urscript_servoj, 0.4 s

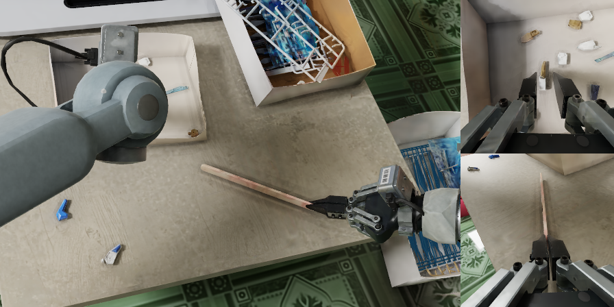R joints -41 23 -31 90 44 11 -33, 416 -174 14, 35 79 -50, 91 -41 0, 3. L joints 15 -53 42 -95 -101 26 -60, 586 119 26, 59 -3 -81, -4 -100 0, 19. Camera 3 199 855, 50 -26 -83, -13 -97 22
servoj([-0.7203, 0.4097, -0.5338, 1.5785, 0.7653, 0.1936, -0.5821]) # right
rq_move(247) # right
servoj([0.2570, -0.9230, 0.7262, -1.6532, -1.7580, 0.4473, -1.0447]) # left
rq_move(208) # left

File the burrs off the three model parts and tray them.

rq_move(255) # right
servoj([0.2796, -0.7290, 0.7256, -1.8968, -1.6610, 0.4287, -0.9361]) # left
rq_move(166) # left
